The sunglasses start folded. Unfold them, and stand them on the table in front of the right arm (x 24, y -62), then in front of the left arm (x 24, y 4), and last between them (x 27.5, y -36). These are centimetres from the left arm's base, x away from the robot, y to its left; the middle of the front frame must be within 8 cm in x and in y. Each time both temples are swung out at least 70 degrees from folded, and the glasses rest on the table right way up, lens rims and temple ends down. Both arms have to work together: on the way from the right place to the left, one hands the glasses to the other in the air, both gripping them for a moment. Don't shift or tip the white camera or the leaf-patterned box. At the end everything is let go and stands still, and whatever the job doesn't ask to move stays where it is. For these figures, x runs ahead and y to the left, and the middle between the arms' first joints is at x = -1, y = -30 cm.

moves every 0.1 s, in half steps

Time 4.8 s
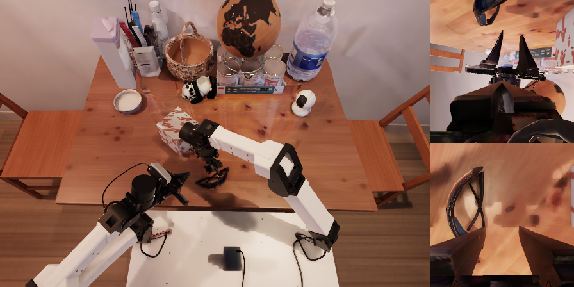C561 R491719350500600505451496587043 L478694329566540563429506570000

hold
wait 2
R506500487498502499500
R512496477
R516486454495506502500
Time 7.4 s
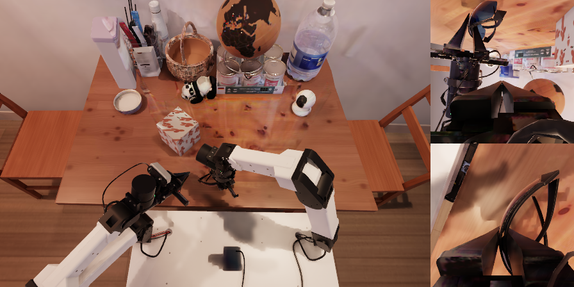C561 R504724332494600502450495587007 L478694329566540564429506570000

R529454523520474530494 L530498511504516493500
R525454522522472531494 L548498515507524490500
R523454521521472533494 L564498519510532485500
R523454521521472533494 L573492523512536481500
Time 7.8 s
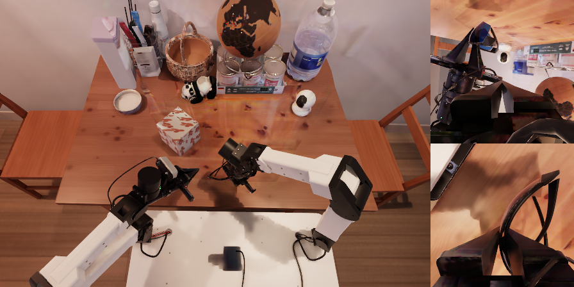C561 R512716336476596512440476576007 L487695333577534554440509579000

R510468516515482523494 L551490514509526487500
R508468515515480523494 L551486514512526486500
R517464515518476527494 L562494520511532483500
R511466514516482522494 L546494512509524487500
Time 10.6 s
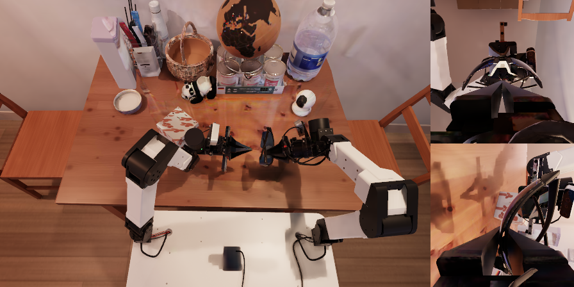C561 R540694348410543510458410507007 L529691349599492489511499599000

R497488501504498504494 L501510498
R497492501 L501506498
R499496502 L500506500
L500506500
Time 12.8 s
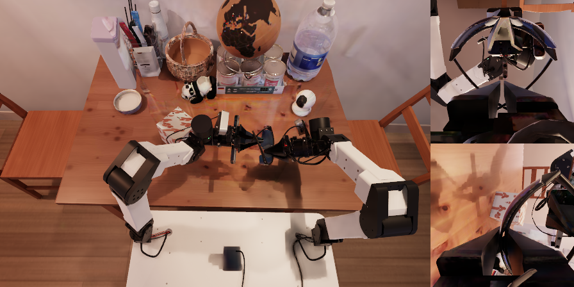C561 R540692348409541509460409505007 L535672347599494488512498599006

L477460502500500500510
L487466504500500500507
L496480503500500500525
L501486503503500499520
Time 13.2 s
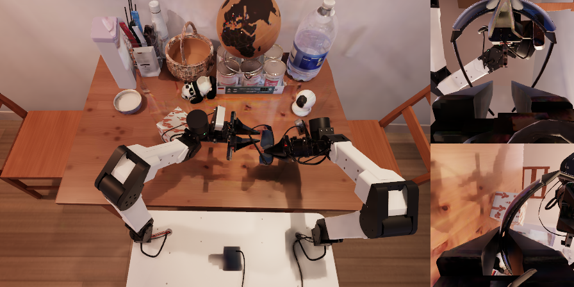C561 R540692348409541510460409505007 L533668348599495488512499599028

L506490501503500499530
L508488502504500497521
L511490501504500497530
L510490503504498497521
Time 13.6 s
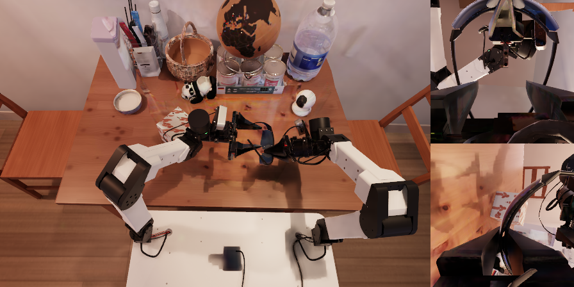C561 R540692348409541510459409505007 L534667347599495487513499599067

L510490503504498497523
L507490504504498497514
L505490503503498499505
L503490499
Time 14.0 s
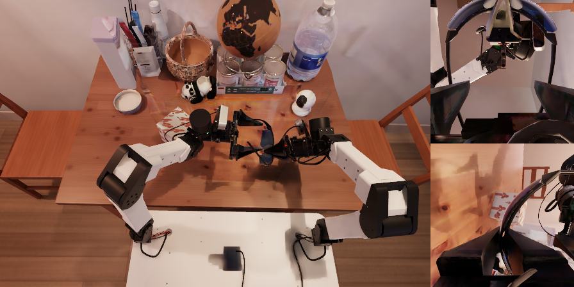C561 R540692348409541509460409504007 L535668348599495489511500599084

L499490497504500497486
L496488500504500497486
L494488499504500497486
L494492499504500497492
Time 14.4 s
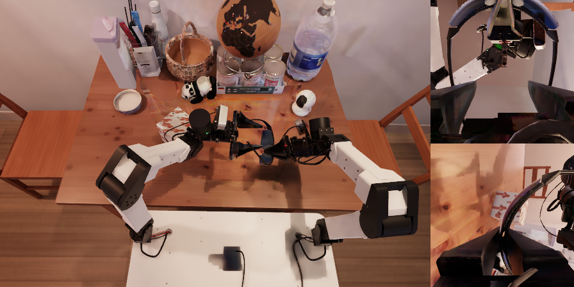C561 R540693348409541510459409505007 L535667348599495488512499599066

L496492500
L497492501
L497492501
L497492501
L497492501
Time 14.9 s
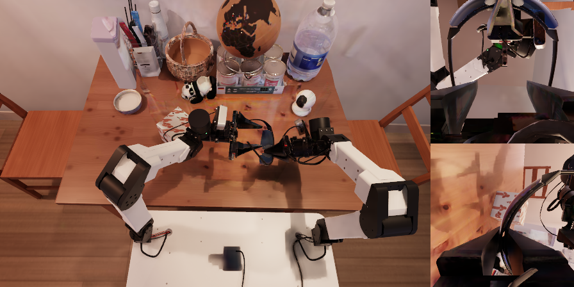C561 R540693348409541510459409505007 L534667348599495488512499599064

L499494502
L499496502
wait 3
L488498501500500500495
L479498503500500500495
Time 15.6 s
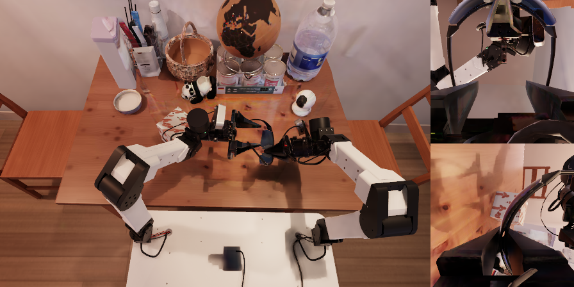C561 R540692348409541510459409505007 L533666348599494489511498599060

R507504499501498494494 L458506503499498502489
R516506499504494488494 L444514505497498505491
R533514501507488477494 L449524503495492515492
R545522500507484468494 L462536501492488525495
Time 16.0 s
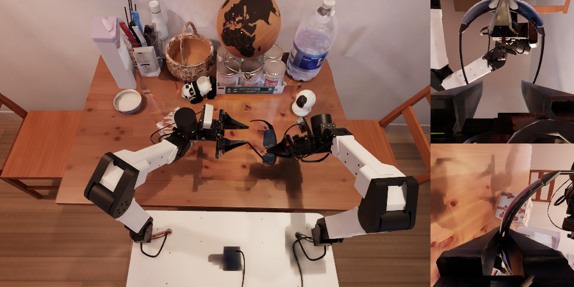C561 R544693349413548506452413501007 L523667349600499492508500600048

R551528497507480463494 L470552501488484532500
R555530494508478462494 L475560505486478536500
R556532495509476460494 L477562502487478538500
R556532495507476459494 L477558502487478538500
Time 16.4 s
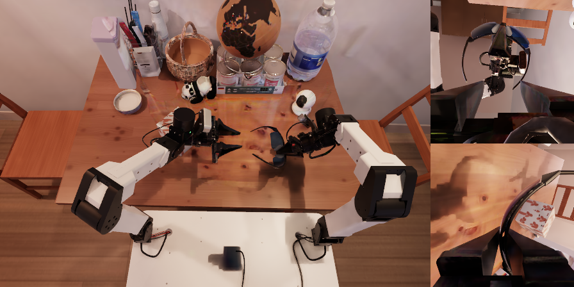C561 R553698349426567499433426490007 L518676349598521504494508599047

R558534496506476461494 L478554500488480537495
R560536497506478461494 L479548501490482533495
R560538497506478461494 L480544499491484531500
R559538498506478461494 L482540500492484529500
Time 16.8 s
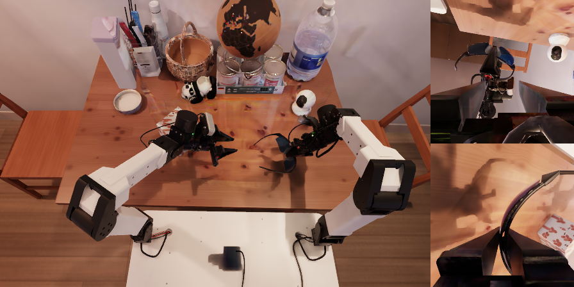C561 R563705349445583494420445477007 L514685349590541513480513597043

R559542498506478461494 L483534498494486526500
R559544498506478461494 L485532499495488524500
R560546501507478459494 L487526500496490521500
R561546504509478460494 L487524500495490518500
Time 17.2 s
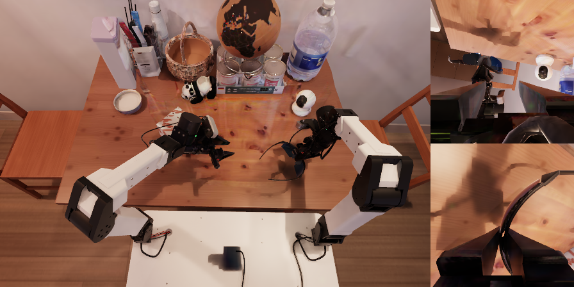C561 R573713349468594492413467464007 L512690349582554518471514595042

R561548504509478460494 L487522498495490518500
R560550506508478462494 L489520499495492518500
R557552506508478462494 L489518499496492516495
R557550506508478462494 L489520499495492515495
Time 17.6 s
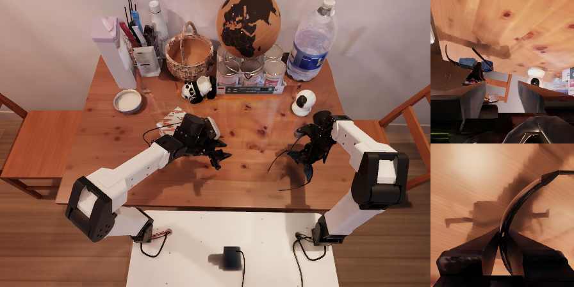C561 R584723349492599494414490450007 L509694349575563521464513593039

R546546507506482470494 L491518500495492513500
R535542506505488476494 L491516500495492513500
R520530505503492486506 L492516498496492512500
R512520504502496492500 L492516498496494512500
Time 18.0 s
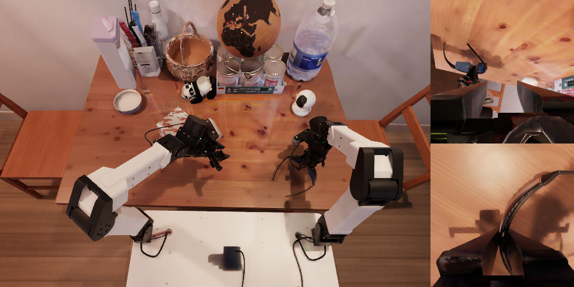C561 R589730350504600496417501444007 L508697349569569522459512590038

R505510503502498496514 L494516499496494512500
R504506500499500497511 L494516499495494513500
R504502500499500497522 L494514499496494512500
R504498500501500498516 L491514500496494512500
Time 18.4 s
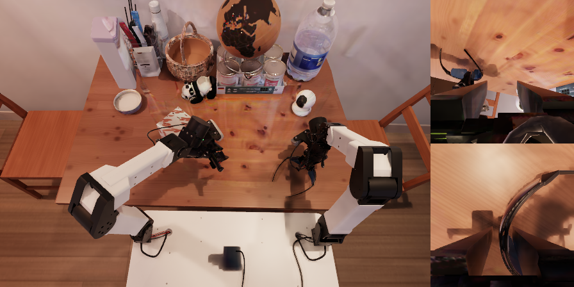C561 R589731350504600496417501444029 L506699349563574523455511588038

R504484502503504499510 L494510499498496508500
R502470501506506501500 L496506498499496506500
R502458496512514504500
R500454491515518505500
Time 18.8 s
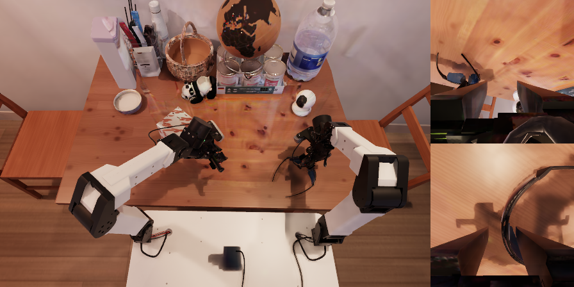C561 R589725351502600504415504448035 L506700348560576524452510587038

R502466483520524510500
R505478478523526512500
R506486479528528512500
R506488483530530511500
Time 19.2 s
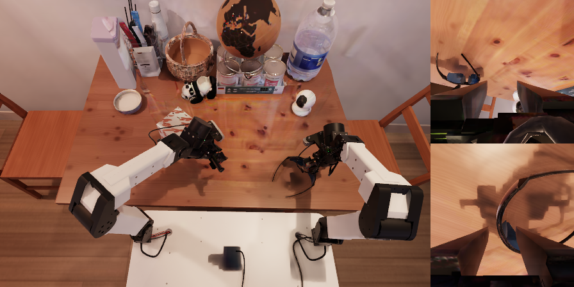C561 R589720345497598519407504463035 L506700348560576524452510587038

R506492483529530513500
R508492484529530513500
R508492484531530514500
R508492484532530512500
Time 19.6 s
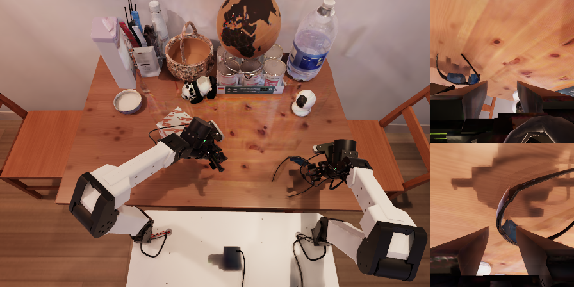C561 R590719340494592538402501481035 L506700348560576524452510587038

R507494486530530511500
R506494487528526512500
R506494492521520508500
R507494495519518507500
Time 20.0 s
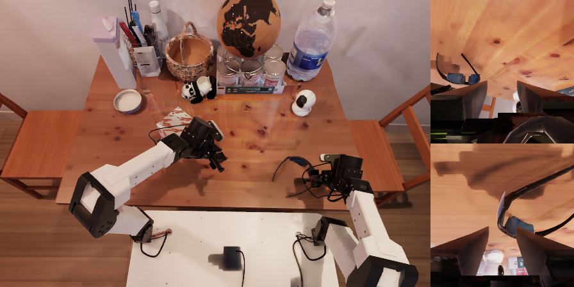C561 R591719337494585552400497495035 L506700348560576524452510587038

R508496493519518507500
R506496492519518507500
R506494496513514505500
R507494499512512504500
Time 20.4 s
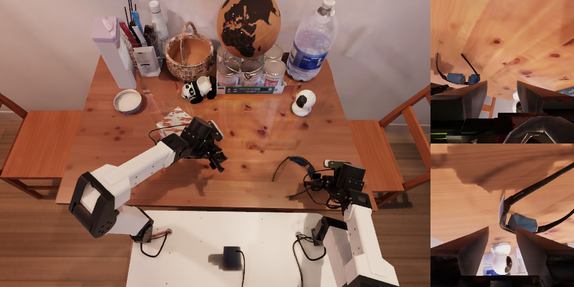C561 R592719335496580560400492503035 L506700348560576524452510587038

R505496498513512502500
R504496500509508500500
R505494503504504500500
R507494504
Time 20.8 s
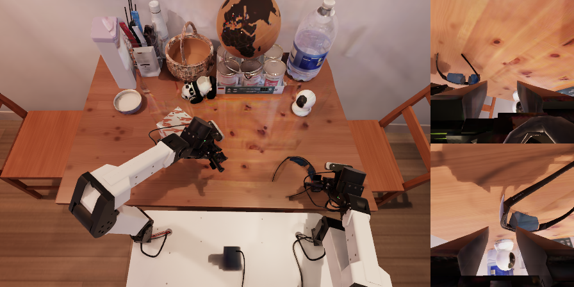C561 R592719334497578563401491506035 L506700348560576524452510587038

R504494504
R504496504
R504496504
R505496503
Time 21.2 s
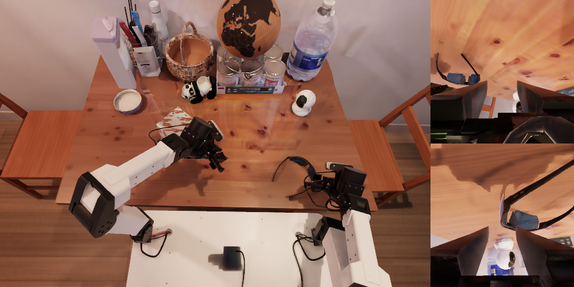C561 R592719335497577563401491506035 L506700348560576524452510587038

R504498502
hold
hold
hold
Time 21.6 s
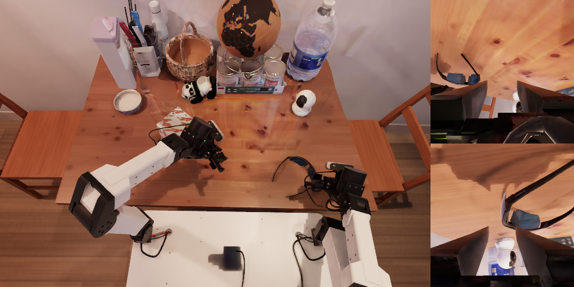C561 R592719335498577564401491507035 L506700348560576524452510587038

hold
R500508504
R499516511
R500532522
R499540533
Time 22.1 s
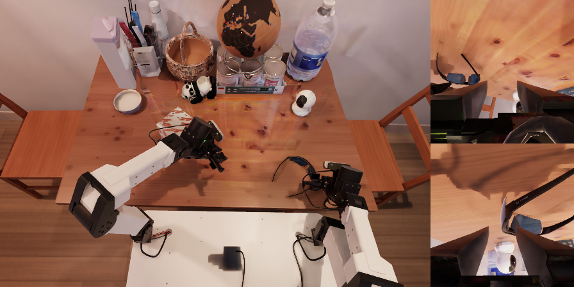C561 R592723337497578563401491506035 L506700348560576524452510587038

R500538536
R500532536
R500520527505502498477
R502512519503502499477
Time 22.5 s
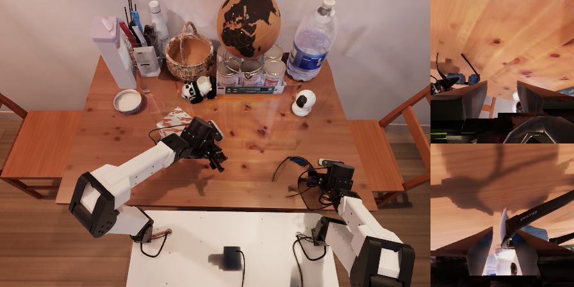C561 R592729343498577563401492507019 L506700348560576524452510587038

R502506510503502499476
R501504503500500500487
R500500500500500500492
R501498498498500499492
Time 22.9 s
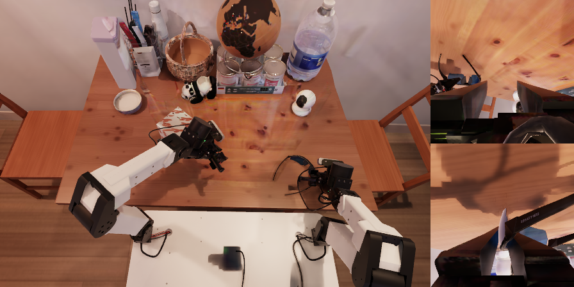C561 R592729344498577564401492507009 L506700348560576524452510587038

R488488501498496499492
R473478500497490501492
R450476502497482501492
R435480501497478501492
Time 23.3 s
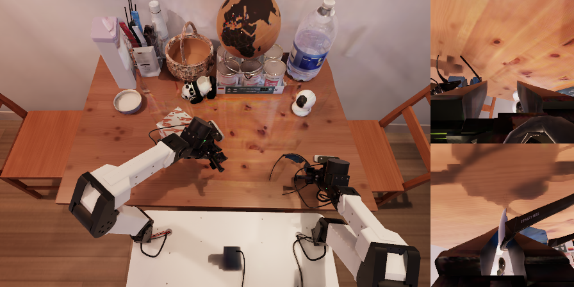C561 R585725345492576564400492497009 L506700348560576524452510587038

R437484500497480501492
R436484502497480501492
R433484504497478501492
R428486504497476501492
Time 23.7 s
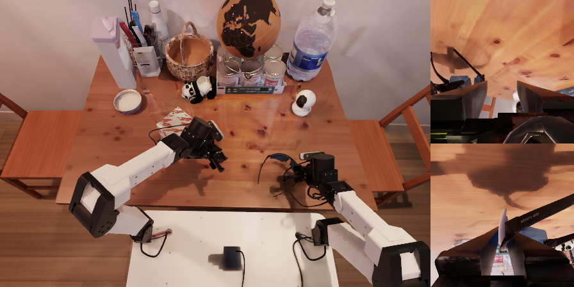C561 R571721346481576562402492481009 L506700348560576524452510587038

R453492501498484499492
R454492502498484499492
R442488504498480499492
R428484506497474501492
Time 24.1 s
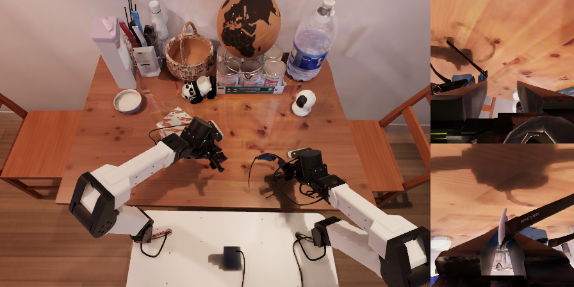C561 R560718347473577558406492467009 L506700348560576524452510587038

R451490504498484499492
R452492503498484499492
R440488503498478499492
R428484506499474502492
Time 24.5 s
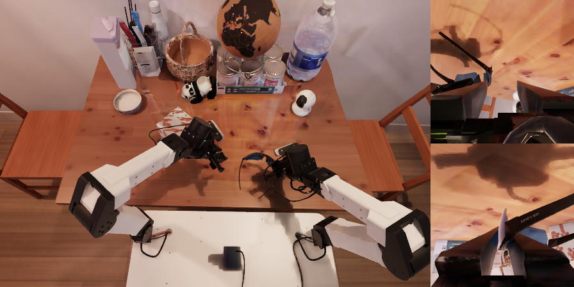C561 R548715348466577554411492455009 L506700348560576524452510587038

R450490502499482502492
R454492502500482500492
R453490503498482499492
R453490503498482499492
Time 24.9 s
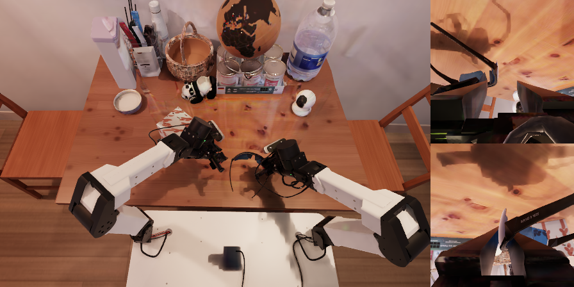C561 R539713349459577550417492445009 L506700348560576524452510587038

R462494499498484499492
R470498496498488499492
R479500498498490499492
R483500498498492499492
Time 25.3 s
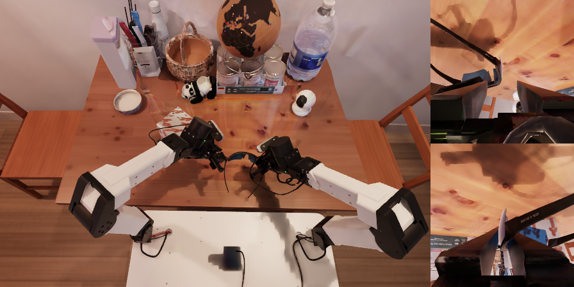C561 R534712349456577547421492440009 L506700348560576524452510587038

R483500498498492499492
R484500496498492499492
R484500496498492499492
R484500496498492499492
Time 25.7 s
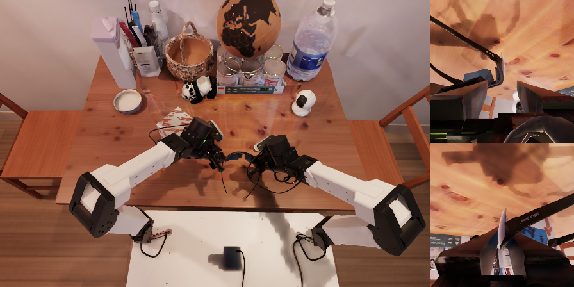C561 R531711349455577545423492437009 L506700348560576524452510587038

R487500498498494499492
R493502496
R497504496
R499506497
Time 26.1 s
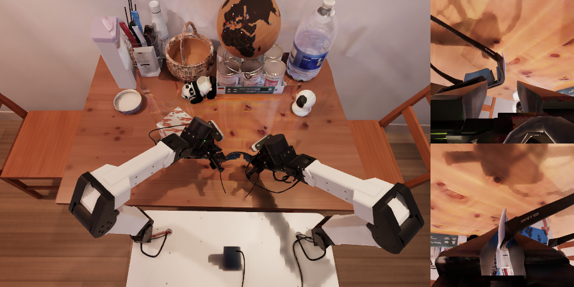C561 R530711349454577545424492435009 L506700348560576524452510587038

R499504497
R499504497
hold
hold
